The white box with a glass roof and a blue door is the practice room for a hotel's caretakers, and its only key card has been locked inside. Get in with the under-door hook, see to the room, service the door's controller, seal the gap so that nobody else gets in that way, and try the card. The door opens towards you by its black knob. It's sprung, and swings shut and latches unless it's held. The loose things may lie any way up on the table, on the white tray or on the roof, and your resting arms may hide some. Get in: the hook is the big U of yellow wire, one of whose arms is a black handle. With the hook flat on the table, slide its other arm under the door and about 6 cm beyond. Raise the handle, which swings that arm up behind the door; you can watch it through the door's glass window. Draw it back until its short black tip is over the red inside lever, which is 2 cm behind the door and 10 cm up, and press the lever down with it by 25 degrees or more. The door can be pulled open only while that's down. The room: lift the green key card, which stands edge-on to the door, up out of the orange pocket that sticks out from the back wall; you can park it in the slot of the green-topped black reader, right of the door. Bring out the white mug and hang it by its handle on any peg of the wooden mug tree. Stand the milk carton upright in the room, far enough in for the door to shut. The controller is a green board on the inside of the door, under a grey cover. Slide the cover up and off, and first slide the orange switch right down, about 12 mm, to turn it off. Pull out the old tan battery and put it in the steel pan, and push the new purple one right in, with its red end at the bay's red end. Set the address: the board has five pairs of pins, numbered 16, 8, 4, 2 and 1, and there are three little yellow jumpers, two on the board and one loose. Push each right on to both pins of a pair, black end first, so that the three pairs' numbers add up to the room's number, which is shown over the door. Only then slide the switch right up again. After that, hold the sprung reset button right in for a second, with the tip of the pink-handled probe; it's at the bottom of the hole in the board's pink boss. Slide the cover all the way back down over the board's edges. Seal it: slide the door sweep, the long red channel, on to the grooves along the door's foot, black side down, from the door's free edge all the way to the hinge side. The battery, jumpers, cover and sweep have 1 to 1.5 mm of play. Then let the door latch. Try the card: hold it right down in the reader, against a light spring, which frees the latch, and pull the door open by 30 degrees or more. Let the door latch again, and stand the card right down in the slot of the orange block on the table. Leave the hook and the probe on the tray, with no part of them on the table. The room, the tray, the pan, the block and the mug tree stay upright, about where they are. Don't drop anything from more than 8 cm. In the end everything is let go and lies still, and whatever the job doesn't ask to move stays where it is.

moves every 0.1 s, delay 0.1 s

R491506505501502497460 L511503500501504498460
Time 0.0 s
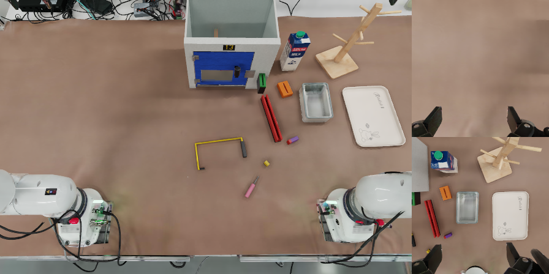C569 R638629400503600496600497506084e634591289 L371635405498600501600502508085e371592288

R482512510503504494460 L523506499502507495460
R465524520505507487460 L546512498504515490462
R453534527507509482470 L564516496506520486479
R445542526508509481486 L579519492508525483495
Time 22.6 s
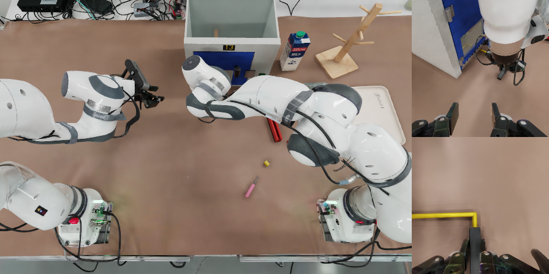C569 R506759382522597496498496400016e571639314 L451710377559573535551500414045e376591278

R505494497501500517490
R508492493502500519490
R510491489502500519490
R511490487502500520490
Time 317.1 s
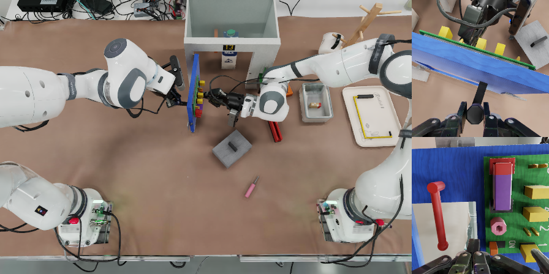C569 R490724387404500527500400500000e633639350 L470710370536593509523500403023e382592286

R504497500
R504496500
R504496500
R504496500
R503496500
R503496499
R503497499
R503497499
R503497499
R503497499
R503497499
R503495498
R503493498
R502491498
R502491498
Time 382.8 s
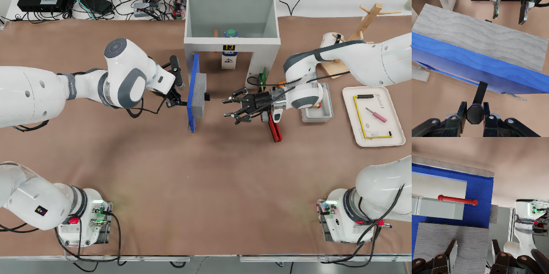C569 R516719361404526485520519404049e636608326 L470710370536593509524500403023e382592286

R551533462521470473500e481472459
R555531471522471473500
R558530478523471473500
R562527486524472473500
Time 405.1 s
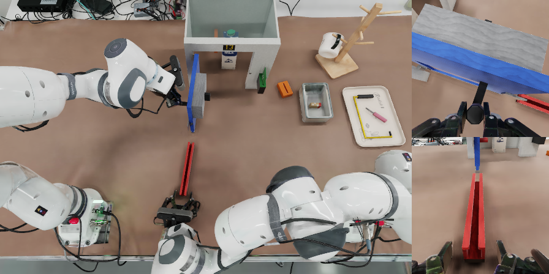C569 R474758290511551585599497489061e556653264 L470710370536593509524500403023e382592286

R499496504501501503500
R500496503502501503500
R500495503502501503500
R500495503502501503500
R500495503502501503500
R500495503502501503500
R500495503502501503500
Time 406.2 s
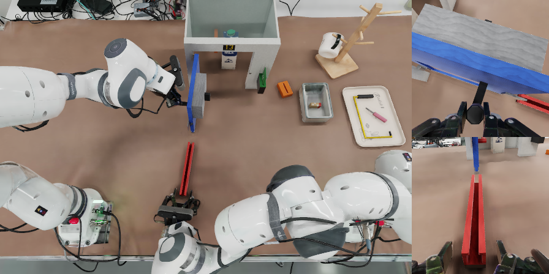C569 R474758291511550586599500488061e556652264 L470710370536593509524500403023e382592286

hold
hold
hold
R500502500
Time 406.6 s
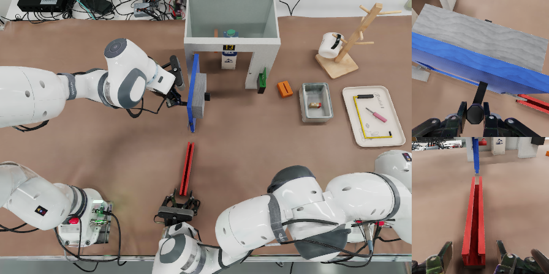C569 R474757291510550586599500488061e557652263 L470710370536593509524500403023e382592286

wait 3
R500501500499500500460
R500501500499500500460
R500501500499500500460
R500501500500500500460
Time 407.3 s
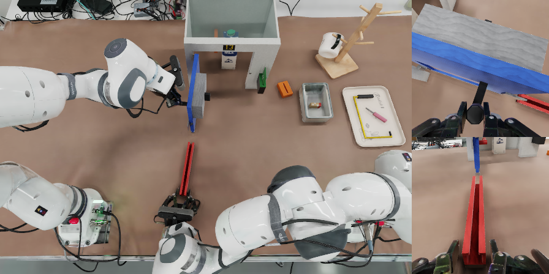C569 R473757291510550586599500489036e557652263 L470710370536593509524500403023e382592286

R500500501500500499472
R500500501500500499473
R500500501500500500473
R500500501500500500473
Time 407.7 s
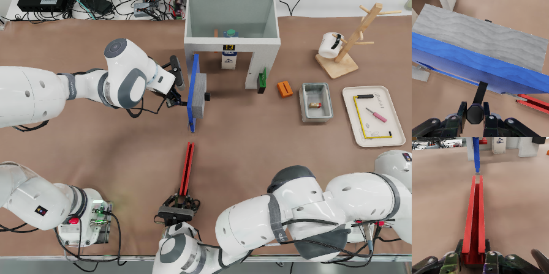C569 R473757291510550586599500489027e557651263 L470710370536593509524500403023e382592286

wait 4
R500494501
R500487501
R501487504
R502489507
R504493512
R504498515
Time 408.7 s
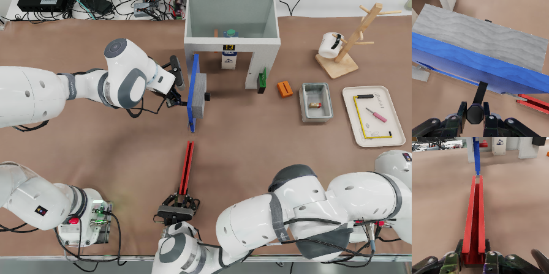C569 R473755291509550586599501489027e557650264 L470710370536593509524500403023e382592286

R503499512
R501498508
R500497503
R499496500
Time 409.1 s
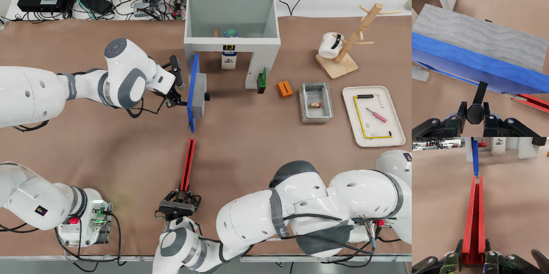C569 R474756295510550586599500488027e557648266 L470710370536593509524500403023e382592286

R499496499
R499495499
R499496499
R500497499
R500498499
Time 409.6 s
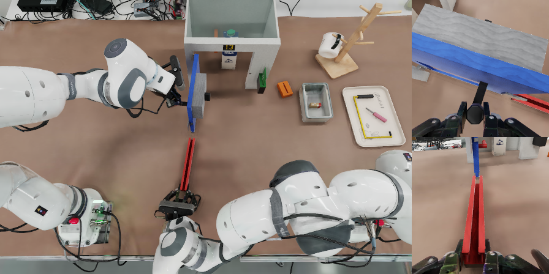C569 R474755295510550586599500488027e557648266 L470710370536593509524500403023e382592286

hold
hold
R500498499
R500498499
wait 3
R502502503
R504504507499498500490
R505506511
R506506514498497501490
R505504516
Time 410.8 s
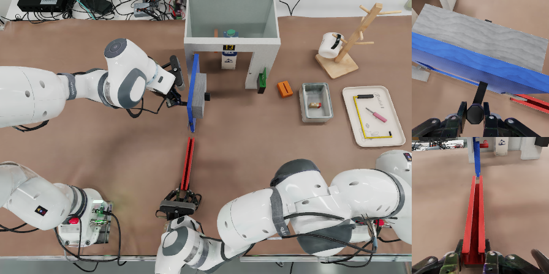C569 R475756297508550586600500491027e558647267 L470710370536593509524500403023e382592286

R504503516
R503501515
R502502513
R500502510
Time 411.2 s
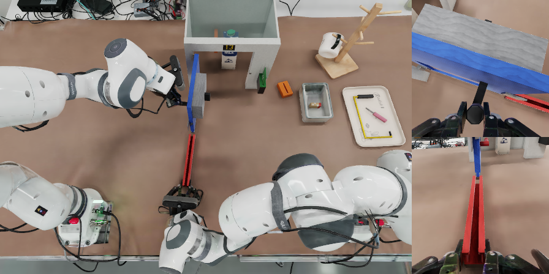C569 R476756301507551586600500492027e558644269 L470710370536593509524500403023e382592286

R500502506
R499502504
R499501503
R499501503
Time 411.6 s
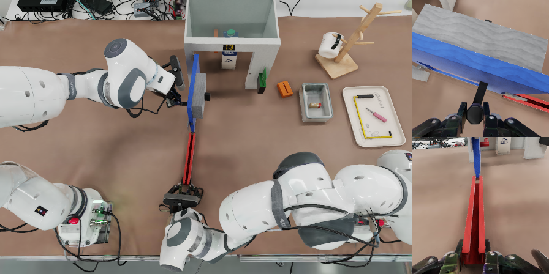C569 R476757302507551586600500492027e558644270 L470710370536593509524500403023e382592286

R499501503
R499501503
R499501503
R499501502
R499502502
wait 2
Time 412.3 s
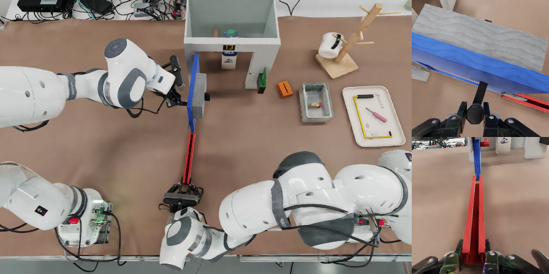C569 R476757302506551586600501492027e558644270 L470710370536593509524500403023e382592286

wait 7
R501501501
R501501502
R501501504
R501501505
R502501505
R502500505
R502500504
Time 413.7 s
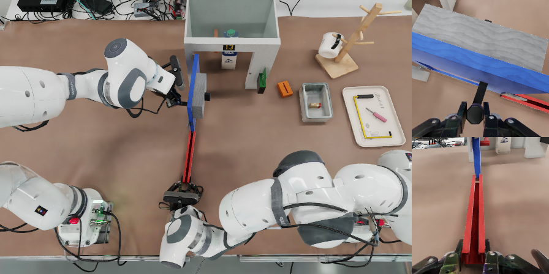C569 R476757304507551585600501492027e558644271 L470710370536593509524500403023e382592286

R501499504
R501499506
R501498507
R502498508
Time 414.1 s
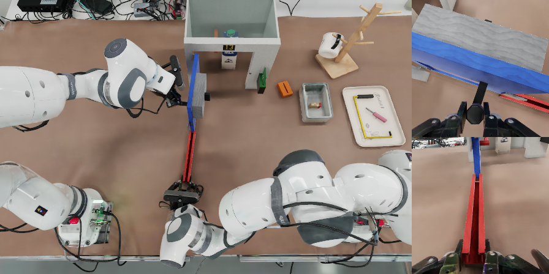C569 R476757305507552585600501492027e558644271 L470710370536593509524500403023e382592286

R502498509
R502498510
R502498510
R502498511
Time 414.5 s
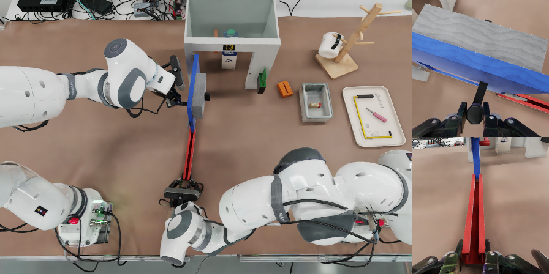C569 R476757307507552585600501491027e559643272 L470710370536593509524500403023e382592286

R502498511
R502498508
R502498506
R501498503
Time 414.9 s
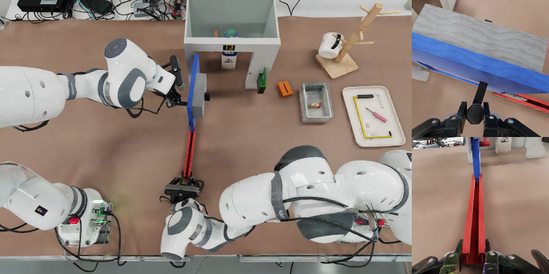C569 R477757310507552585600501491027e559643273 L470710370536593509524500403023e382592286

R501498501
hold
hold
hold
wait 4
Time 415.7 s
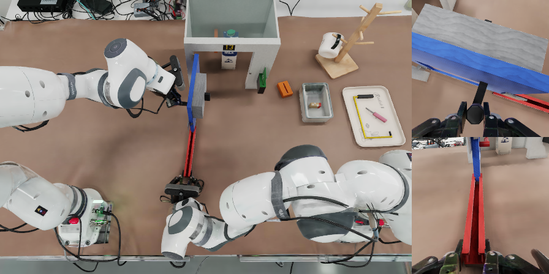C569 R477757310506552585600501492027e559642274 L470710370536593509524500403023e382592286

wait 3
R500498506
R500498511
R501498516
R501498519
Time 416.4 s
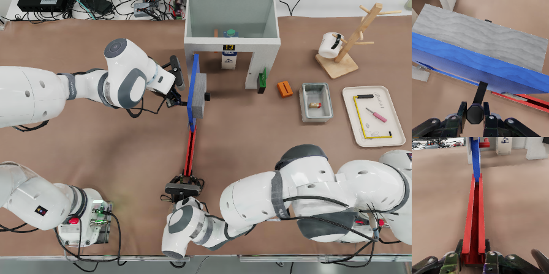C569 R477757311506551586600501492027e559642274 L470710370536593509524500403023e382592286

R501498522499501500490
R501498524
R502498526
R502499529
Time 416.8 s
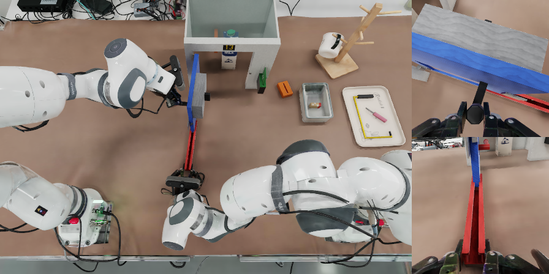C569 R478757318507552585600502491027e559641277 L470710370536593509524500403023e382592286

R503499530
R503500530
R503499530
R502499529
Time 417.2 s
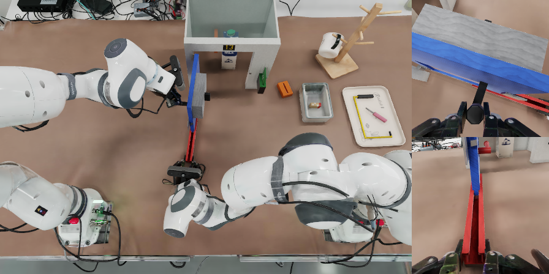C569 R479757327507552585600502491027e560640281 L470710370536593509524500403023e382592286

R502499529
R502499529
R502499530
R501499530
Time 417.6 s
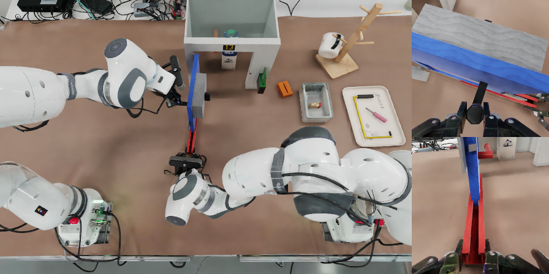C569 R480757337507552585600502490027e561639285 L470710370536593509524500403023e382592286

R501499530
R501499530
R501499530
R501499529
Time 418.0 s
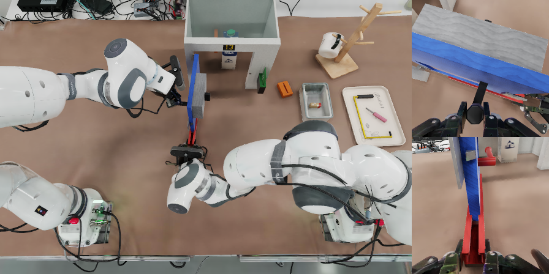C569 R481757348507552585600501490027e562639289 L470710370536593509524500403023e382592286

R501499529
R500499529501499500490
R500499524
R499499519
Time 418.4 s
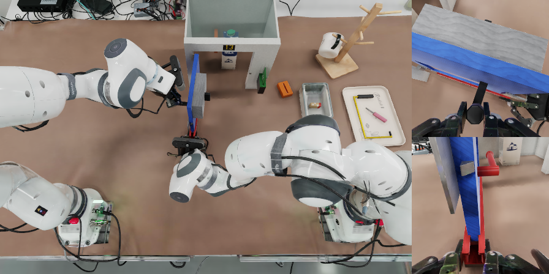C569 R482757356507552585600502491027e562639292 L470710370536593509524500403023e382592286

R498499513
R498499510
R497499509
R497499510
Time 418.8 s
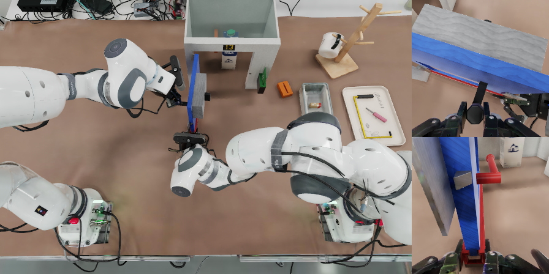C569 R482757360507551585600502491027e563639293 L470710370536593509523500403023e382592286

R497499510
R497499511
R497499509
R497499508
